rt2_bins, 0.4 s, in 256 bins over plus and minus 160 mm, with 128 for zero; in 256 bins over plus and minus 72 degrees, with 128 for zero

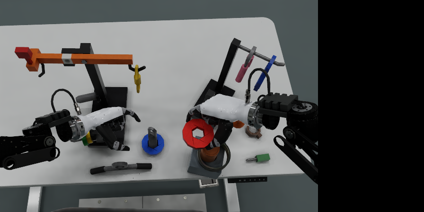R 341 -167 181, -39 69 -60, 87 49 0, 77, tips -69 98 190, -71 191 201, -73 119 151, -92 124 140, -112 128 130. L 372 6 123, -40 -81 -42, 92 -37 -16, 82, tips 47 94 184, 48 206 189, 53 127 144, 74 131 135, 95 135 126. Camera 82 -48 894, 44 -3 -90, -7 -100 0

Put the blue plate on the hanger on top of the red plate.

0 128 128 128 128 128 128 169 128 128 128 128 128 128 128 128 128 128 128 128 128 128 128 139 103 75 140 108 102 9 128 128 128 128 128 128 128 128 128 128 128 128 128 128 128
